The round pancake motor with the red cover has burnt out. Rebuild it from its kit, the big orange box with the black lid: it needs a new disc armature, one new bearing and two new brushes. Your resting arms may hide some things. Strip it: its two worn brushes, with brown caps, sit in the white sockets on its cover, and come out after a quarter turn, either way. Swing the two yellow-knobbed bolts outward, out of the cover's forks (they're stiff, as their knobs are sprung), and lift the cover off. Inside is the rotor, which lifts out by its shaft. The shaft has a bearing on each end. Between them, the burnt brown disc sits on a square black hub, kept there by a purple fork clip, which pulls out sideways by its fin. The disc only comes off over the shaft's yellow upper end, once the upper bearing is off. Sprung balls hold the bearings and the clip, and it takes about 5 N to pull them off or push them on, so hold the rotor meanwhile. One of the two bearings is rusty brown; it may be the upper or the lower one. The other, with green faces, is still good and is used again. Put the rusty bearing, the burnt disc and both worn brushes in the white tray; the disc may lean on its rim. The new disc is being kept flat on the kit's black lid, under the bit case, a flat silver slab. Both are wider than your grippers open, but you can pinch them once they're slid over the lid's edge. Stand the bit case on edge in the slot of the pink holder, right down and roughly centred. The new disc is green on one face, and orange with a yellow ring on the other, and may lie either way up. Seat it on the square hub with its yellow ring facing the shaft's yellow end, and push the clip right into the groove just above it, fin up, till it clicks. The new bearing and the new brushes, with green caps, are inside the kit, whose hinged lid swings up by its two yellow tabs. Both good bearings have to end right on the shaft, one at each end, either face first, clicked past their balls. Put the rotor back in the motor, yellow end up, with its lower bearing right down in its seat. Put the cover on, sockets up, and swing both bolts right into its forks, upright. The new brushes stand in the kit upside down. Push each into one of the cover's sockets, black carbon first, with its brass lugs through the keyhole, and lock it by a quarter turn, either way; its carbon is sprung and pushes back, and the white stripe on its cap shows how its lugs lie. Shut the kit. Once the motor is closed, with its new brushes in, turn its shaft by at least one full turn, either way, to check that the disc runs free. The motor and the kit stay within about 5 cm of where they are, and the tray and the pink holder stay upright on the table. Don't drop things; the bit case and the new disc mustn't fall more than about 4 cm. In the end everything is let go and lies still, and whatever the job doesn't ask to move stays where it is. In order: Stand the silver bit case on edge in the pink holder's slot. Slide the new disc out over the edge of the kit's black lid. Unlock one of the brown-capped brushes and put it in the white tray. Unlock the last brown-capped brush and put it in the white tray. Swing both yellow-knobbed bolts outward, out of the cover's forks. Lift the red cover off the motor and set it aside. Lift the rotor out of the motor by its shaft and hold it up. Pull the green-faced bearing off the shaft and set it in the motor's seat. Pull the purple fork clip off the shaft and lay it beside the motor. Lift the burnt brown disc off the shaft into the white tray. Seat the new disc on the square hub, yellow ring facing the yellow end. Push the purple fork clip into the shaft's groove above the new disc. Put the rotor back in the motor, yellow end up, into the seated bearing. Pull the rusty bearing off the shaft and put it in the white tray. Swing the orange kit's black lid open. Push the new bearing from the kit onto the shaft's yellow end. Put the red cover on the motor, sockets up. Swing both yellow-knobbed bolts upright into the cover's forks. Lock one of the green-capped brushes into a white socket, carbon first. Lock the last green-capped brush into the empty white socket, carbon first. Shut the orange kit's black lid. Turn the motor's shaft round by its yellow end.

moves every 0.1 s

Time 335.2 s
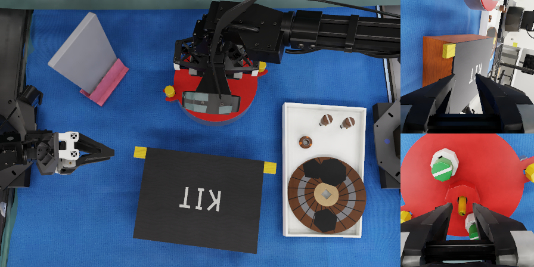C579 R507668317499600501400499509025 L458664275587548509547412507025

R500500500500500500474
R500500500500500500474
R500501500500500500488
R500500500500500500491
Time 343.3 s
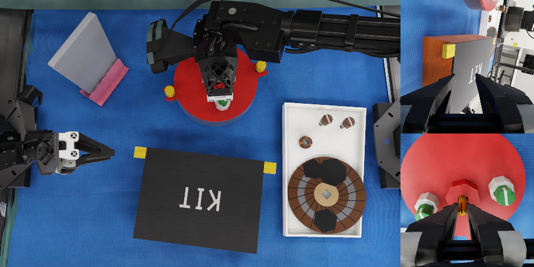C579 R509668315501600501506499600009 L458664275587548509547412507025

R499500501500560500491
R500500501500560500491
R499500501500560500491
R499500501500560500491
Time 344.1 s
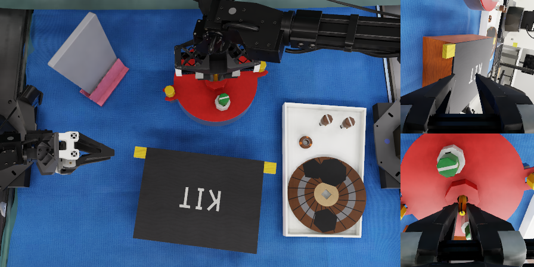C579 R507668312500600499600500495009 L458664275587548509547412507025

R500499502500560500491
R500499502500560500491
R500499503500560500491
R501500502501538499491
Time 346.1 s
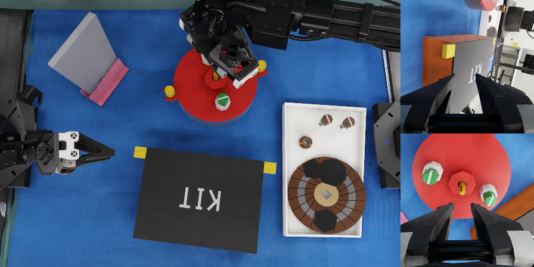C579 R506654313501600499564499423021 L458664275587548509547412507025

R498495500
R498495500
R499496500
R499496500
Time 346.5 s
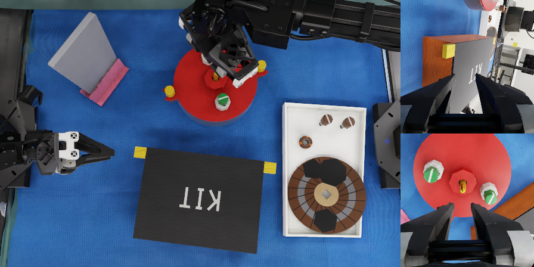C579 R505653313500600499564499423021 L458664275587548509547412507025

R499497500
hold
hold
hold
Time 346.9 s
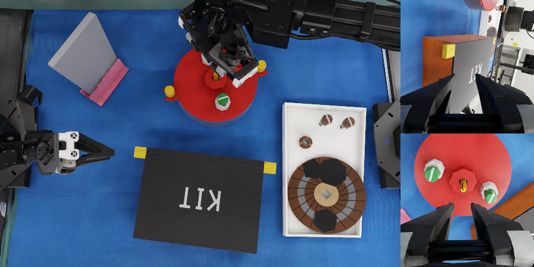C579 R505653313500600499564499423021 L458664275587548509547412507025

hold
hold
hold
hold
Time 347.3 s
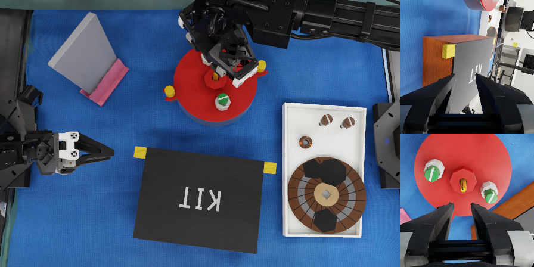C579 R505653313500600499564499423021 L458664275587548509547412507025

hold
hold
hold
hold
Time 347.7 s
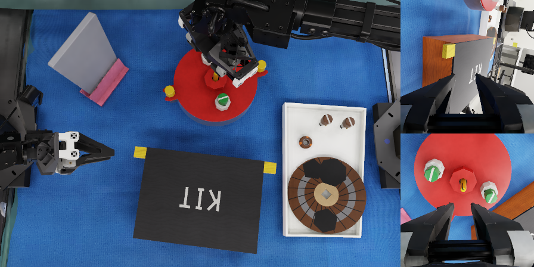C579 R505653313500600499564499423021 L458664275587548509547412507025

done
